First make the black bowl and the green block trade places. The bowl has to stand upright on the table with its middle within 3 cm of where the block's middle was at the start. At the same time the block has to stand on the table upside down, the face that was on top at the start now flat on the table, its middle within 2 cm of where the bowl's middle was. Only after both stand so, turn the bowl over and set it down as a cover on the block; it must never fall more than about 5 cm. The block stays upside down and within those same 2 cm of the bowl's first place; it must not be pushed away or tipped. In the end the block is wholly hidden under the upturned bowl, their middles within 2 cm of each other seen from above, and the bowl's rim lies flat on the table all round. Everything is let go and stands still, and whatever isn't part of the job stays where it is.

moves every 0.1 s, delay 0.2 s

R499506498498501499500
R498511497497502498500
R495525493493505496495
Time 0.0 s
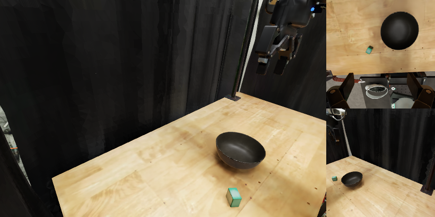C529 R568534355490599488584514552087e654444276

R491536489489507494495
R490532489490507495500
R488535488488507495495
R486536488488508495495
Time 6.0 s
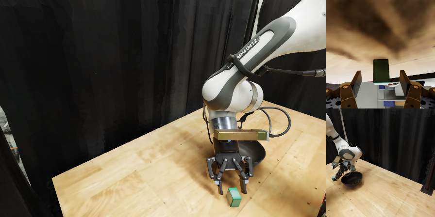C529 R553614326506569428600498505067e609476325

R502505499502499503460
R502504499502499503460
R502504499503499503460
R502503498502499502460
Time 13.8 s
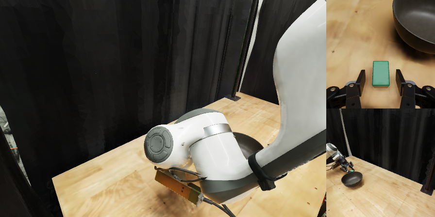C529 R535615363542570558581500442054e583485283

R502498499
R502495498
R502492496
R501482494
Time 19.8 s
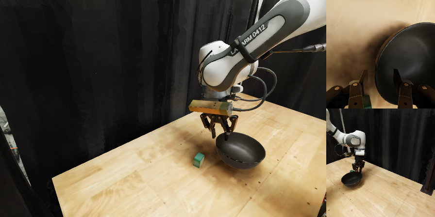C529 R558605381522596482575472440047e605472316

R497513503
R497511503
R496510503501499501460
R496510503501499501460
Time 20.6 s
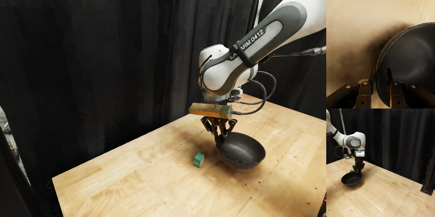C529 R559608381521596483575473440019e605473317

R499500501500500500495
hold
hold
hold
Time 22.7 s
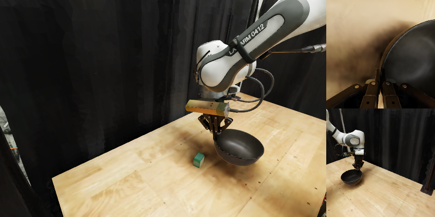C529 R553604379519597484577475441005e605471315

R495479440500504497496
R496486442500504497496
R497490445500504498496
R496496447500503498496
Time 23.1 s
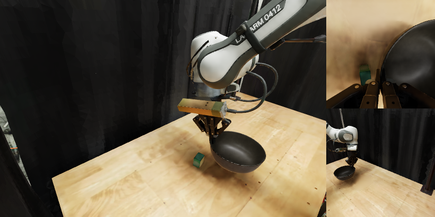C529 R546598365519597483576475440005e606466308

R494500449501503499496
R496501457501504500496
R497505462501504500496
R499507468501504500496
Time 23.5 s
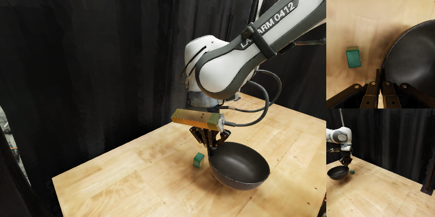C529 R541599351521596483575473440005e605465304

R501508474500504500496
R502510479500503500496
R502510484500503500496
R503510487501503500496
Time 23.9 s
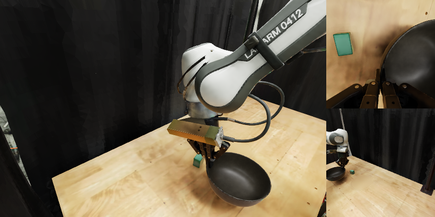C529 R539603343520596483575473439005e604465302

R503507489501503500496
R503506490501503500496
R504505491501503499496
R504505492500503499496
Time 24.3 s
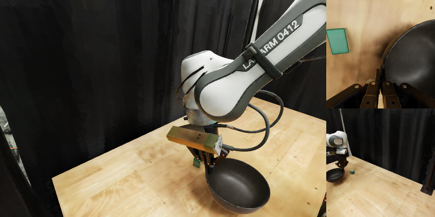C529 R538607341520596483575474439005e602466303

R504505492
R503504493
R502501493
R502499493
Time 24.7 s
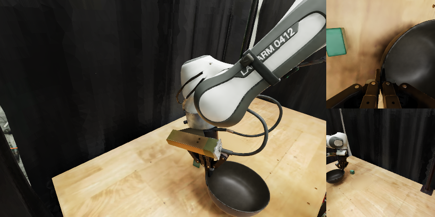C529 R539609341520596482574473439005e601467303

R502499493
R502499493
R502499493
R503499494
R503499496
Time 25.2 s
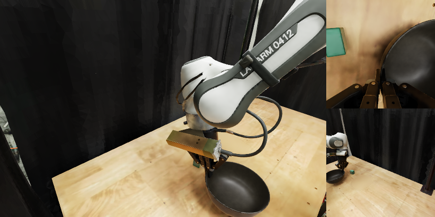C529 R539609340520596482574473438005e601468303

R504498498
R505498499
R505498499
R504498499
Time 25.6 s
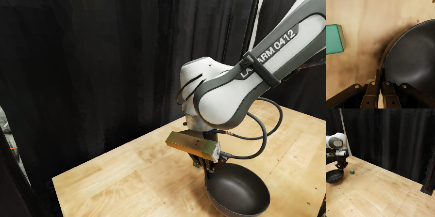C529 R538610339520596482573473437005e601467302

R503498500
R501498501
R500498502
R499498502
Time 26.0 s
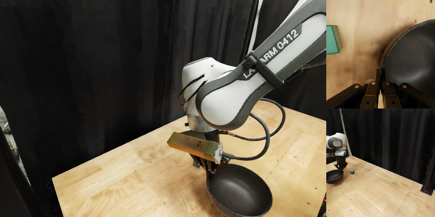C529 R539610338520596482573473437005e602467302

R499498502
R499498502
R498498502
R498498501
R498498501
R498499501
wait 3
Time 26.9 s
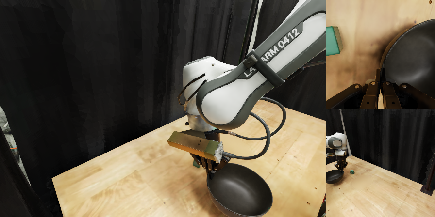C529 R539609339520596482572473437005e602467302

R499500501500499500531
R499500501500499500531
R500500501500499500529
R500501500500499500519
R501503500500499500509
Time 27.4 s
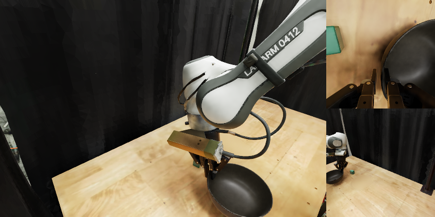C529 R539609339520596482573474437021e602466302

R502503500
R502503500
R502503500
R502503500
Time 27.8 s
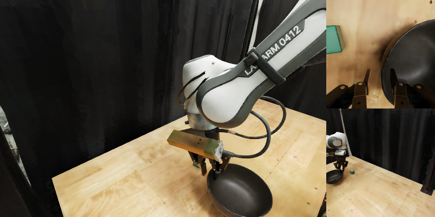C529 R539608339520596482573474437036e602466302

R502503500
R501503500
R501503500
R500498501
R499493502
R498481502
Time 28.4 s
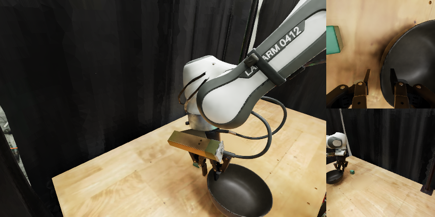C529 R540609339520596482573473437036e602466302

R497470503
R497461506499501502500
R498455508497501504500
R500461514493501509507
R502470518489501513507
R503484522485502518512
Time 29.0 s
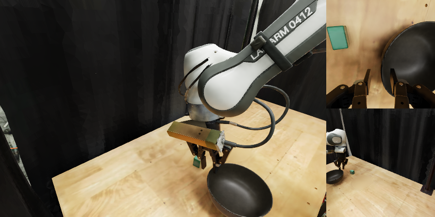C529 R538601341517597483574476438036e606463301

R505495522482502520506
R504502523482501522511
R501506523482501523506
R497510523482501524510
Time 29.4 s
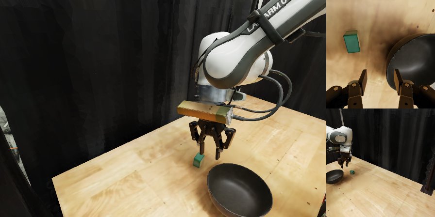C529 R539597349501595470578480440050e611462306

R495512523481501524505
R492513525481501524507
R489513527483501522500
R487511523486501518500
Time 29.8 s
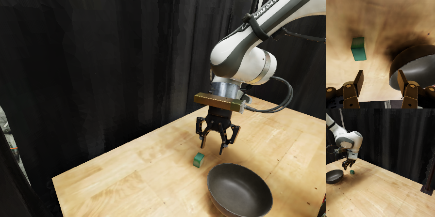C529 R542600356480587455581489442061e614465316

R485509519489501515500
R484507515490501512500
R484505513492501510500
R485503512493501509500
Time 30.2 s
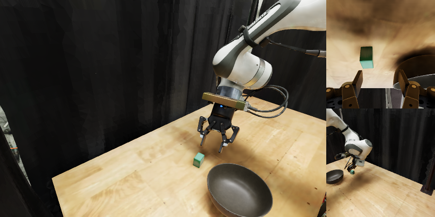C529 R543604363467577445582495443063e616471326

R487502511494501508500
R488501511494502507500
R489501511494502506500
R490502511494502506500
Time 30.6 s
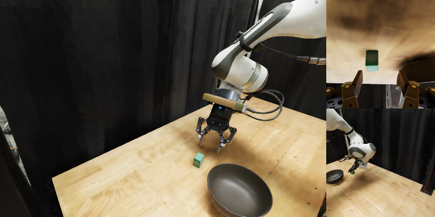C529 R542606365463572442583498444063e616476331

R490501509495502505500
R490500507496502505500
R490498505496502504500
R490496503497501503500
